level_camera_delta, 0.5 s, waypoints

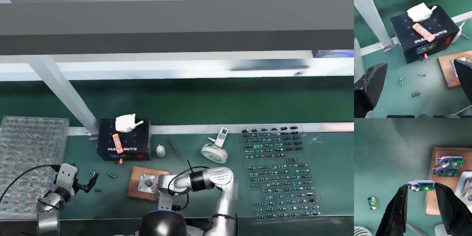R -41 1070 154, 1 100 -1, -99 1 15, 32. L -317 882 195, 29 58 76, 93 1 -37, 82. Camera 1119, -1 92 40, 100 1 0

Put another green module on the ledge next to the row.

R471504515501504501495 L500500500
